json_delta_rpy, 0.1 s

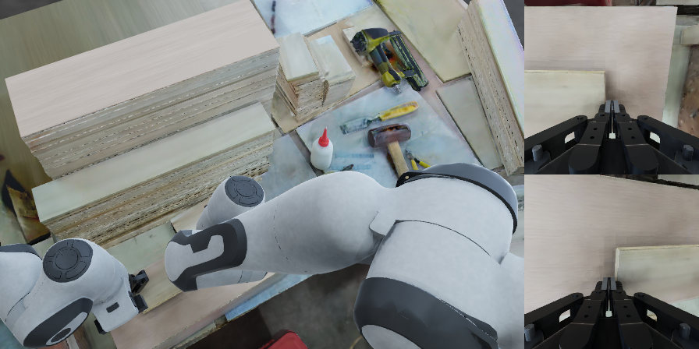R 482 107 129, 3 36 -93, -31 89 33, 1. L 435 273 134, 5 -2 -100, -28 96 -3, 1. Camera 156 48 1097, 45 -13 -88, -27 -96 0

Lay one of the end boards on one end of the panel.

{"right": {"position": {"x": -11.4, "y": 9.4, "z": 0.0}}, "left": {"position": {"x": -11.2, "y": 9.0, "z": 0.0}, "rotation": {"roll": -0.2, "pitch": -0.4, "yaw": -0.3}, "grip": 0.00}}
